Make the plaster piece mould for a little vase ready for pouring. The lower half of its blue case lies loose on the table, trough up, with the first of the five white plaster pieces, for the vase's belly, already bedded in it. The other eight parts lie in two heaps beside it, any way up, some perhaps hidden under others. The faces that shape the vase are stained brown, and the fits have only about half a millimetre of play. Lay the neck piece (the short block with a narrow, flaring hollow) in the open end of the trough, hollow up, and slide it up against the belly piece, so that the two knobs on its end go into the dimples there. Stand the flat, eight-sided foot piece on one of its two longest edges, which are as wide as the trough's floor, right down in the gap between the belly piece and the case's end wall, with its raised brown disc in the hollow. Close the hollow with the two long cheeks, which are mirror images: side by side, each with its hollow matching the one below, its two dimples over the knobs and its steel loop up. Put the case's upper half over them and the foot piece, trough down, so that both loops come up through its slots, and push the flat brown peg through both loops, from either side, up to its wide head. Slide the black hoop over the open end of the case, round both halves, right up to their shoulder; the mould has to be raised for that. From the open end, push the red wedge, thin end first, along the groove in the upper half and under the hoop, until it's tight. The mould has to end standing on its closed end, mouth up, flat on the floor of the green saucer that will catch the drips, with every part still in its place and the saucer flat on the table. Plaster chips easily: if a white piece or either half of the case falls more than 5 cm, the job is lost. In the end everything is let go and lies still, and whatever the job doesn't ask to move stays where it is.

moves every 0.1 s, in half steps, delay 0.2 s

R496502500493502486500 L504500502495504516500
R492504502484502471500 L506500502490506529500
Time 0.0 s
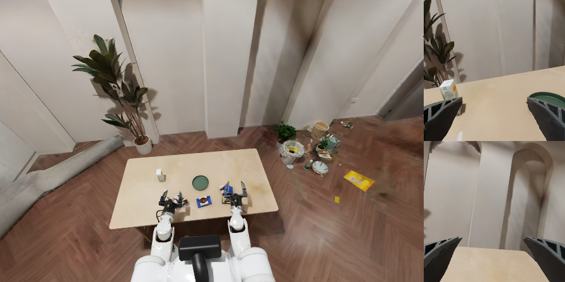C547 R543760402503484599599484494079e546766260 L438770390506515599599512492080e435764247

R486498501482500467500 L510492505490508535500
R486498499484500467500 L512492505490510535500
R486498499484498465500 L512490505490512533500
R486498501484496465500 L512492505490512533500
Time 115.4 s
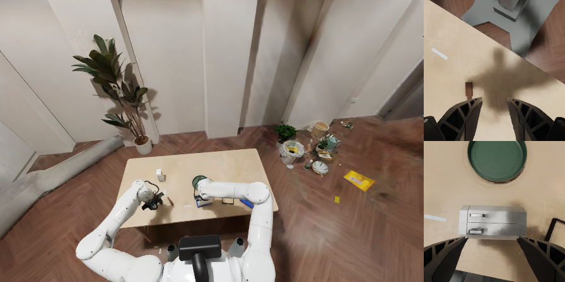C547 R494785384493597525594498533073e561688340 L414783370517599502421515440030e378708293

R570512502494488496500
R574512502494488496500
R574512502494486496500
R574512504494486496500
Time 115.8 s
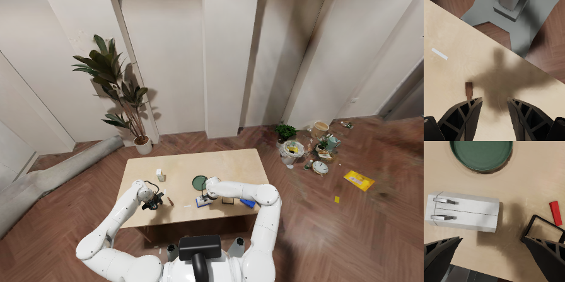C547 R507787385494598520591497542078e570689337 L414783370517599502421515440030e378708293

R572512504494488496500
R574510506494488496500
R574510504494488496500
R574512504494488496500
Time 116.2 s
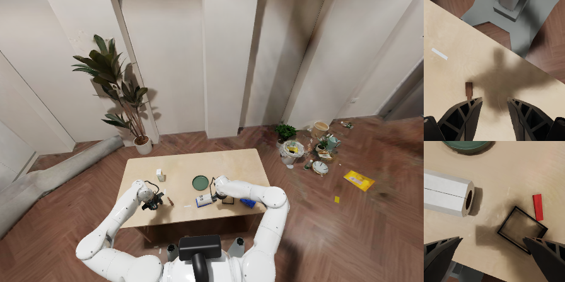C547 R521790385495599515585496552078e578690334 L414783370517599502421515440030e378708293

R574514502494488496500
R574514502494488498500
R574514502494488498500e511478489
R576514504492488496500e502470494
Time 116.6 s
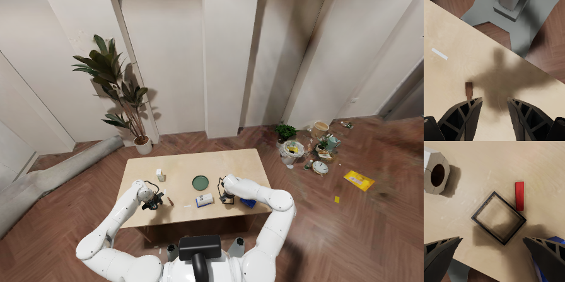C547 R536792386496599511579496561078e583690330 L414783370517599502421515440030e378708293

R576504510496486494500
R572506510496488496500
R574510506494488498500
R570508508496488498500e492480502
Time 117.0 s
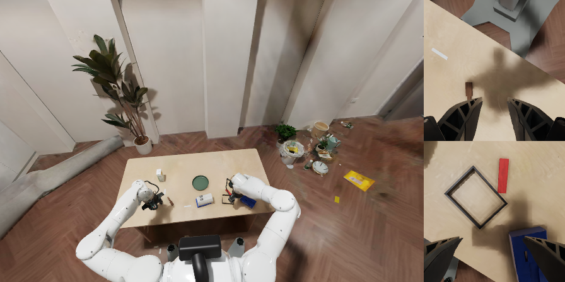C547 R550795386498600506572498569078e585687329 L414783370517599502421515440030e378708293

R546504507498494498500e488478505
R536500506498494496500
R532502506498492498500
R534504504498494498500
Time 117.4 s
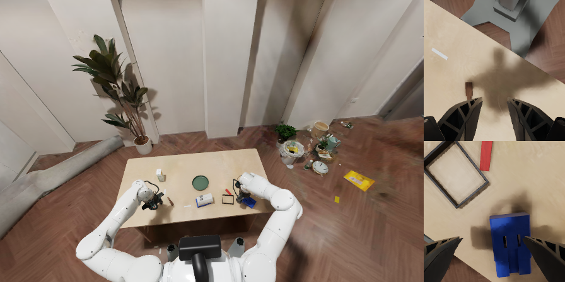C547 R560797387498600503568499574078e584685329 L414783370517599502421515440030e378708293

R528502504498494498500
R520502505
R516500505500496500500
R514502503e490492505
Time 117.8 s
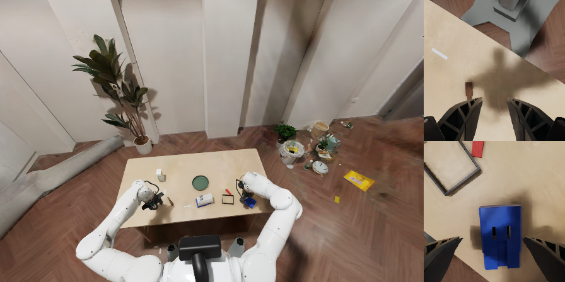C547 R566798388499600502565499576078e584684329 L414783370517599502421515440030e378708293

R516502501498498498500e490492505
R516498503498496498500
R512500505
R508500502
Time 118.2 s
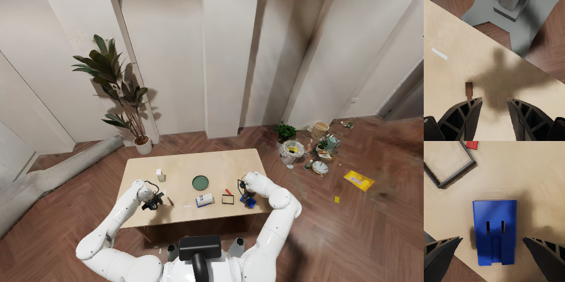C547 R569798388499600500563500578078e583684330 L414783370517599502421515440030e378708293

hold
hold
hold
hold
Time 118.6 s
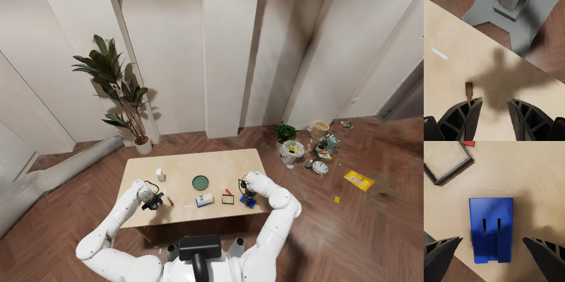C547 R570798388499600500562500578078e582684330 L414783370517599502421515440030e378708293

hold
R498518500
R498532500500498500500
R498538500
R498522500
R496516500
R496516502
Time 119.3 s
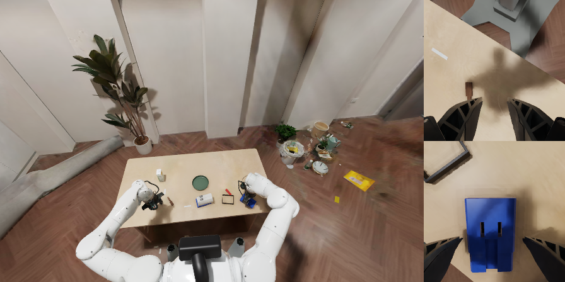C547 R571804388500600500562500579078e581687331 L414783370517599502421515440030e378708293

R496518502
R496518500
R496512500
R498510500
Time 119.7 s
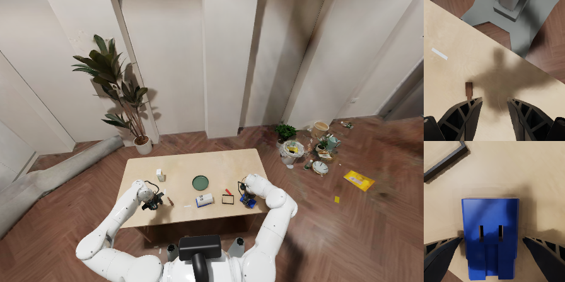C547 R570807388500600500562500579078e581689332 L414783370517599502421515440030e378708293

R498512502
R496514502
R496508502
R496502502
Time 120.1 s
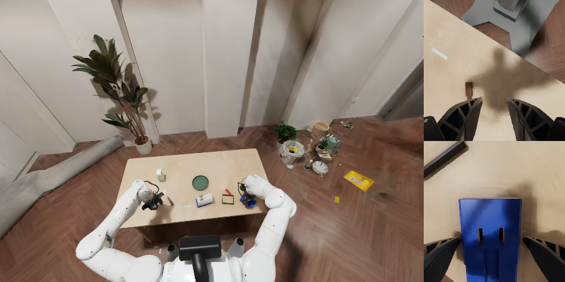C547 R571809388500600500562500579078e580691332 L414783370517599502421515440030e378708293

R496500502
R496500502
hold
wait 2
R500500500500500500460
